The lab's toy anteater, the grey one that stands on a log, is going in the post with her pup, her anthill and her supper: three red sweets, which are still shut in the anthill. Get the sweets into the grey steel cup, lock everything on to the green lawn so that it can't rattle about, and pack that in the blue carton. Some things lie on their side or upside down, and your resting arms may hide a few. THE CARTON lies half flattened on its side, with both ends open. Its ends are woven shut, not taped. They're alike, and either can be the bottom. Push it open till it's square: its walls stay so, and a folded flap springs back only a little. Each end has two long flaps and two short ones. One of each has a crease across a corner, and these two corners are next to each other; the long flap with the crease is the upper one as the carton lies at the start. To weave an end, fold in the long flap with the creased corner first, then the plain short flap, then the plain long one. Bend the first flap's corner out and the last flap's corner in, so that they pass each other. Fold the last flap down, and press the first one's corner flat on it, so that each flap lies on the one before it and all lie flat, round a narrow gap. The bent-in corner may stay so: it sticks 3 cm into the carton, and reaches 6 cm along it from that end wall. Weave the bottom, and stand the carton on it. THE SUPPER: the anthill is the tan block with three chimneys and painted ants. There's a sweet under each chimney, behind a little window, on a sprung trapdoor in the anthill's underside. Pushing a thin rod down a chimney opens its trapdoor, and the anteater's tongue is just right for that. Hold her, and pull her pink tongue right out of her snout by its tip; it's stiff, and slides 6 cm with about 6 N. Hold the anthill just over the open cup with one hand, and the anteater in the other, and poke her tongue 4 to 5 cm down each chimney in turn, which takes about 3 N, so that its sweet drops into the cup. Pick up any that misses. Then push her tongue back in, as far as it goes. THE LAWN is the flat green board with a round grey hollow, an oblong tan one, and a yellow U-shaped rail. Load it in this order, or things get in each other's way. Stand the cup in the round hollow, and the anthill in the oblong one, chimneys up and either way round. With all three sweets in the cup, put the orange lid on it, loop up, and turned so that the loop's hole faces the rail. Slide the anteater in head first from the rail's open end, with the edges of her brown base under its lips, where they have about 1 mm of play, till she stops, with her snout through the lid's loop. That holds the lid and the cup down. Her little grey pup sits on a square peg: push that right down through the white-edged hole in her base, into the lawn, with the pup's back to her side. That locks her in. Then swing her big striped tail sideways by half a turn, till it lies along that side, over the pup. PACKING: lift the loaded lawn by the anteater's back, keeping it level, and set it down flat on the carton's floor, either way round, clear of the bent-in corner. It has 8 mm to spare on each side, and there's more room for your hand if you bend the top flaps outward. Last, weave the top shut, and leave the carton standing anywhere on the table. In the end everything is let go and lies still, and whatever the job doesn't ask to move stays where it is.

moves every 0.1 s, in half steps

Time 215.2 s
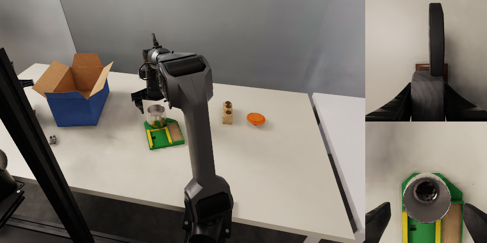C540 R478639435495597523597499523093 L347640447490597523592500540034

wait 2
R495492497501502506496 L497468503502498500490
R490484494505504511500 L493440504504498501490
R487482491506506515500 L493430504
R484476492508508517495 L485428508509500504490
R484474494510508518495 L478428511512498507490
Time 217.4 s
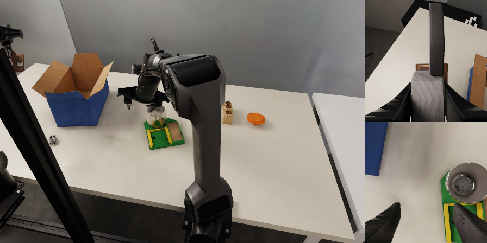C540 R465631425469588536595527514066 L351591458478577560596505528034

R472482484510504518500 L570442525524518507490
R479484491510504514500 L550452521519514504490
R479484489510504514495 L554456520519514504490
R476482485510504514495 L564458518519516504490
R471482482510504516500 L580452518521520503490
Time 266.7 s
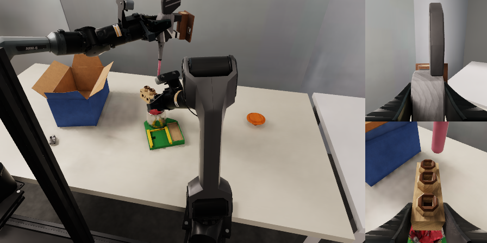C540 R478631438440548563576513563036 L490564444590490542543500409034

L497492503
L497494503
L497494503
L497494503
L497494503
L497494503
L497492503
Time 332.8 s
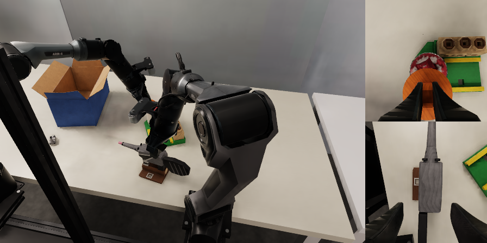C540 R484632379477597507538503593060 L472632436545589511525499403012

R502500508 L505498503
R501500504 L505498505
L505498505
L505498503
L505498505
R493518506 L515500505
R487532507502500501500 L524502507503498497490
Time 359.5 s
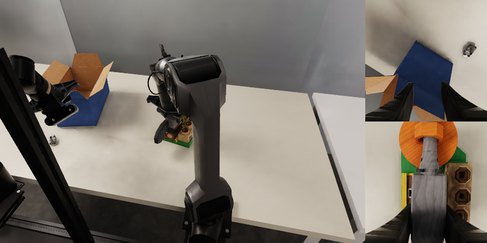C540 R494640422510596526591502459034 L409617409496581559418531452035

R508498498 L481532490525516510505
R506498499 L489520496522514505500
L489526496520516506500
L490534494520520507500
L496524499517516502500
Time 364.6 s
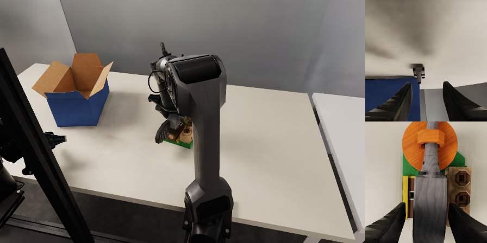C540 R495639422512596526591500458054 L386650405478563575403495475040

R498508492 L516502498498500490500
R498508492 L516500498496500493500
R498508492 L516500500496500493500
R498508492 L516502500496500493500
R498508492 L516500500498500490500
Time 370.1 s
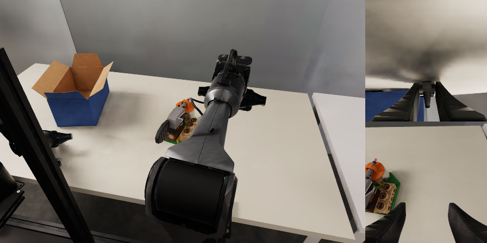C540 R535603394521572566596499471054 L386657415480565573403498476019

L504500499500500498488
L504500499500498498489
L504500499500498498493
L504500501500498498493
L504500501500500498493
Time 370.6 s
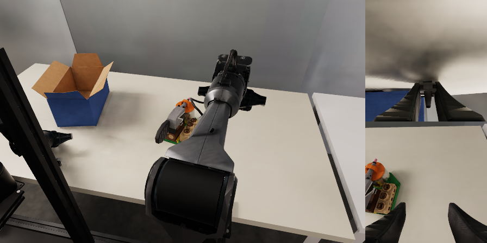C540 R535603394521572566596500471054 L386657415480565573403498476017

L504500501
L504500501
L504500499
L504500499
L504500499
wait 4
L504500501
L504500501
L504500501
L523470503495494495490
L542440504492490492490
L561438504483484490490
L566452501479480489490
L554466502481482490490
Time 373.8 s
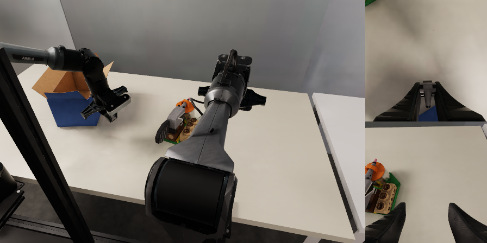C540 R535603394521572566596500471054 L443639421509599514431517429017

L577496514467480473490
L580498516467482473490
L580500516466482471490
L582502515464484471490
L585502513464484470490
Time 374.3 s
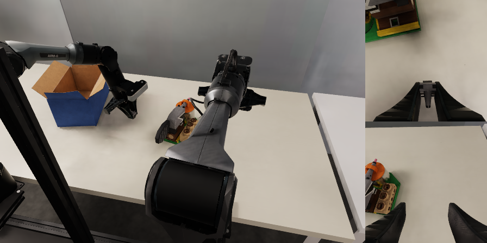C540 R535603394521572566596500471054 L460640426528596496445512417017

L587502510466486469490
L588500508466488469490
L560496502476492479490
L557494497478496478490
L555494497478496478490
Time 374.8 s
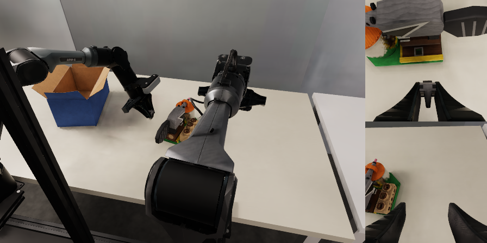C540 R535603394521572566596500471054 L474641429545587483454506411017

L557494497478496478490
L540494495484498485490
L531498493489500490490
L526502490492502492490
L526506488492502492490
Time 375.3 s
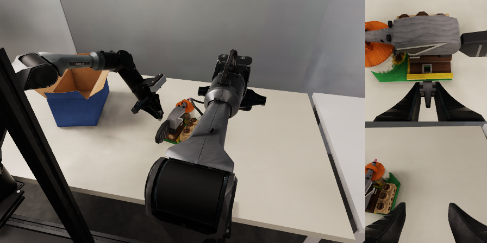C540 R535603394521572566596500471054 L482643429553582477457503410017

L524504490492502494490
L524502490494500493490
L522500491496500493490
L522500491497500495490
L522502491497500495490
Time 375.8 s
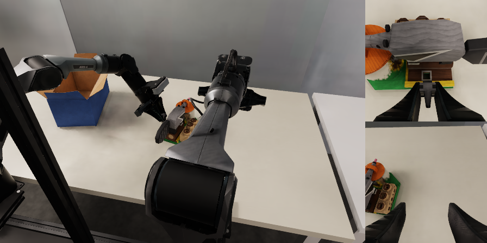C540 R535603394521572566596500471054 L484645428555580474457500409017

L519500493
L515496494
L512492497
L512492497
L510492498
L510492498
L510492498
L510492498
L509492496
L509490496
L507492496
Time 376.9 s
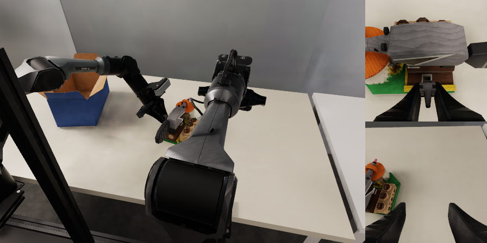C540 R535603394521572566596500471054 L486646427556579474458500409017

L506492499
L506492499
L506492499
L506494499
L506494499
L503496497
L503498497
L503498497
L503498497
L503498497
L503498497
L503498497
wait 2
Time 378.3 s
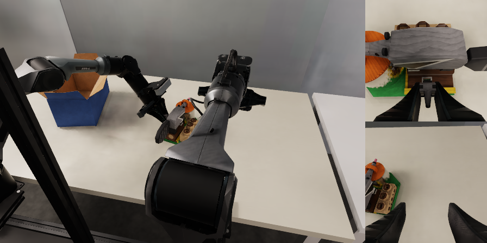C540 R535603394521572566596500471054 L487645427556578474458500409017

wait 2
L506502499
L511504495
L517504492
L514506490502500500490
L511510493
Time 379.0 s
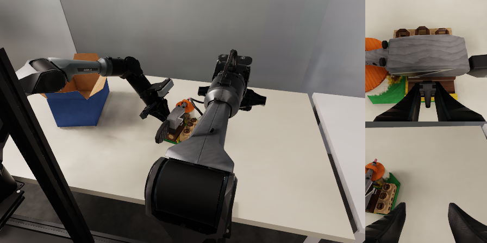C540 R535603394521572566596500471054 L489646426557578474457502410017

L506514499
L501518498
L500516498
L497510497
L497508497
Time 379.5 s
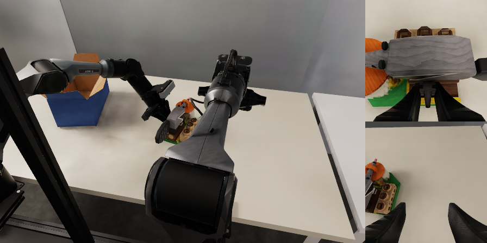C540 R535603394521572566596500471054 L490647426557578475458502409017

L497506497
L495506497
L495506497
L497506497
L497506497
L495508497
L495506497
L495506497
L495506497
L495508497
L495510495
L495512495
L495512495
L497510495
L497506497
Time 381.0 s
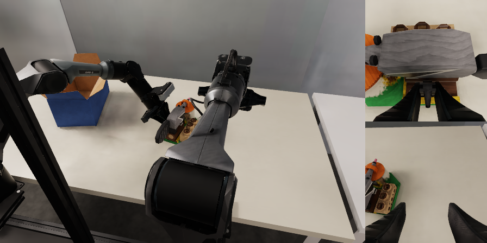C540 R535603394521572566596500471054 L490649426557578475458502409017

L498504499
L498508499
L498514499
L498518499
L498522499
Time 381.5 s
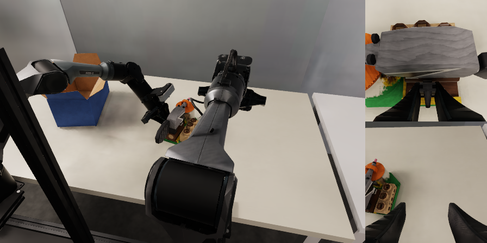C540 R535603394521572566596500471054 L490650426557578475458502409017

L498520499
L498520499
L497520497
L496520499
L496516499
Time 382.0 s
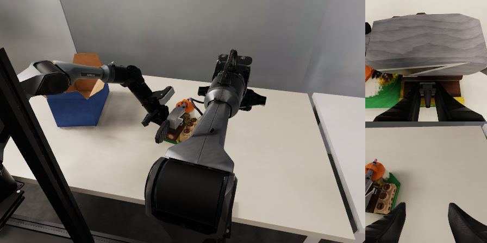C540 R535603394521572566596500471054 L490653426557578475458502409017

L497510497
L498508499
L498506499
L495506497
L495506497
L495506497
L495506497
L496506499
L498506499
L496506499
L496506499
L498506499
L498506499499502502514
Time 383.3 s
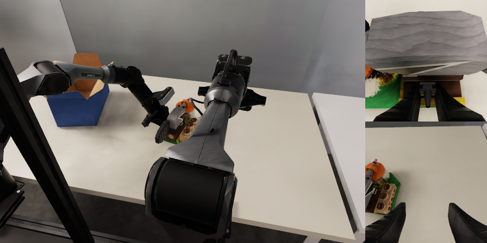C540 R535603394521572566596500471054 L490653426557578475458502409019

L496506499499502502512
L498506499499500502507
hold
hold
hold
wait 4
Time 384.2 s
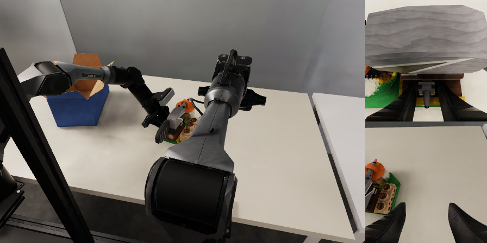C540 R535603394521572566596500471054 L490654426557578475458502409028

R502470510 L479466507502500500500
R507440519 L458430514
R506446515 L459408508508500500495
R504476507 L464398503513498501495
R500502502494500501500 L474404494515498503500
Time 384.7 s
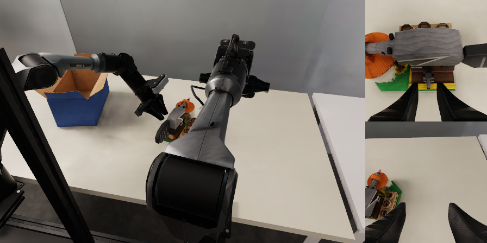C540 R536594396521570568596500470054 L485640428557580481459508409024

R500506502 L481438488509500502500
R500504502 L487444472508498506492
R499504502 L490442459511496512492
R498504500 L492430448516494515495
L495444460513496509500
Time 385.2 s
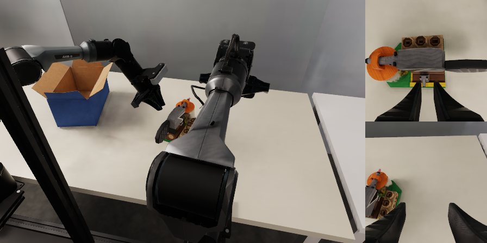C540 R536594396521570568596500470054 L484627422553584490460515409015

R499504502 L502464450511492514492
R499504502 L511482436511488520494
R499504502 L516488428513484521500
L523494425517482519494
R499504502 L525500432518482514495
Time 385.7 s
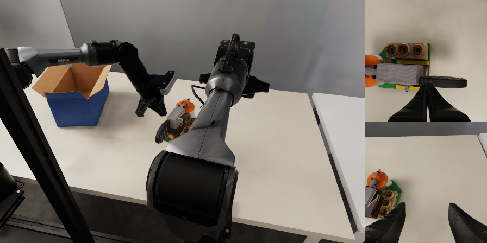C540 R536594397521571568596500470054 L487626408540591502465517408000

L525502443517484510500
L524500455515486505500
L519496475510490500500
L515502486510492498500
L514508489509494496500
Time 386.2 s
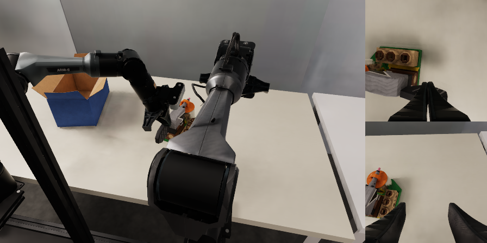C540 R536595397521571567596500470054 L490627399535593511470523407000

L512514491509494496500
L509516487508496498500
L508512490505498497500
L508510492505498497500
L508510492505498497500
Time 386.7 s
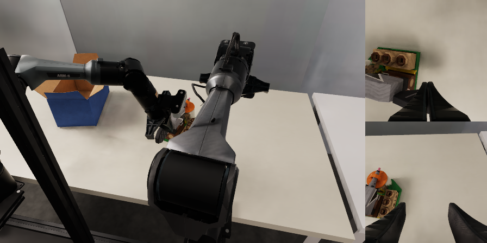C540 R536595397521571567596500470054 L492631397536592517473527408000

L508508492505498497500
L507508494
L505504497
hold
hold
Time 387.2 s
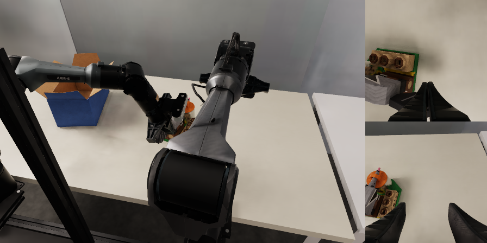C540 R536595397521571567596500470054 L492632395536592518474529408000

hold
hold
L501524504
L499548504497500497500
L481552509497500495500
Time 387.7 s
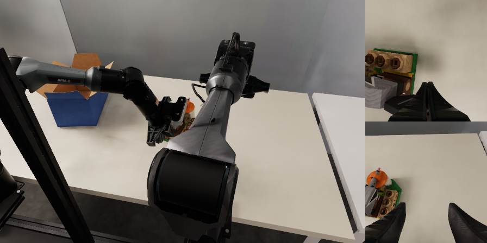C540 R536595397521571567596500470054 L492636395537591518474529408000

L466546514497500495500
L450522522
L444498526
L440490533
L439490537
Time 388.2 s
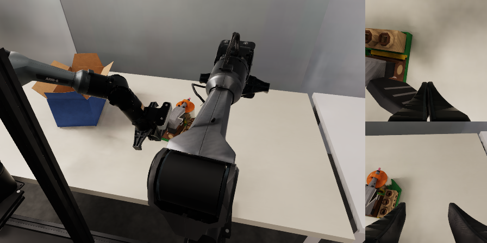C540 R536595397521571567596500470054 L481642399538591517474528408000

L446492548
L451492553
L463492560
L470492565
L484490570
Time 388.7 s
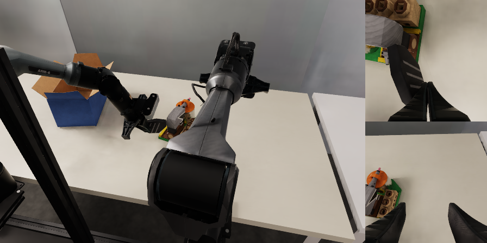C540 R536595397521571567596500470054 L472642409538591517474528407000

L492490572
L507492572
L517494570
L531494560
L537496551
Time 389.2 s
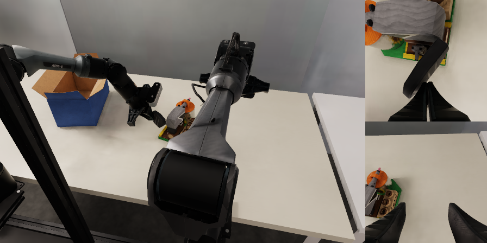C540 R536595397521571567596500470054 L475641424539590517475529408000

L528496532
L527496520
L529496511
L531494509
L524496507
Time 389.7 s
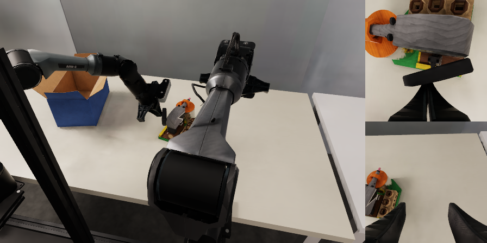C540 R536595397521571567596500470054 L482641429539590517475528407000

L521496503
L518496500
L516496500
L516494500
L516494500
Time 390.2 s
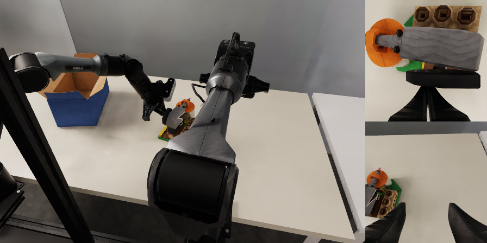C540 R536595397521571567596500470054 L485641430539590517475528407000

L515494501
L510496498
L505496497
L501496496
L501496496
L501496496
L501496496
L501496496
L501496496
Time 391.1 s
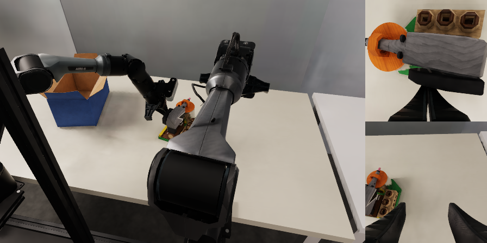C540 R536595397521571567596500470054 L487641431539590517475528407000

L501496496
L501496498
L501496498
hold
hold
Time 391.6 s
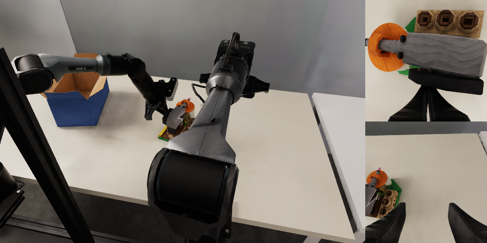C540 R536595397521571567596500470054 L487641430539591517475528407000

hold
L486458503498498500506
L472416511498496500506
L476400504497482497512
L487400499498468492511
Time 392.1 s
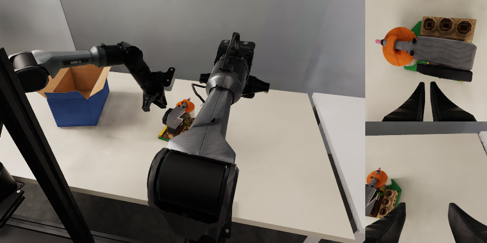C540 R536595397521571567596500470054 L485630430539591517479526406009

L498422492498458490516
L503440485498454490511
L504452483496454491515
L505456485498454490511
L504462489497454488515
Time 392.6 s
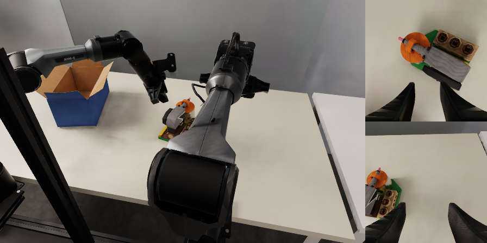C540 R536595397521571567596500470054 L487620427537589527511525404035

L502468489497454488511
L502474489499454488515
L502478489499454488510
L504482489501454485514
L502484489500454484510
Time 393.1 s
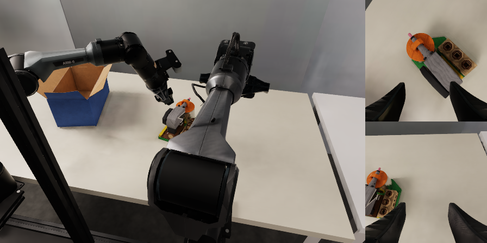C540 R536595397521571567596500470054 L489617423533587538543522412059

L502490489500454484515
L502496489500456484511
L501504487500456484509
L499512488502456483500
L499518486502456483500
